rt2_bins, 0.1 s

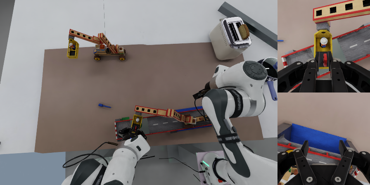R 461 -220 237, 0 0 -100, 38 -93 0, 67. L 297 154 248, 44 -17 -88, -27 -96 5, 20. Camera 324 140 934, 23 -2 -97, -5 -100 1

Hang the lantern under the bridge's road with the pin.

0 127 131 134 128 127 131 61 128 128 133 128 128 128 194
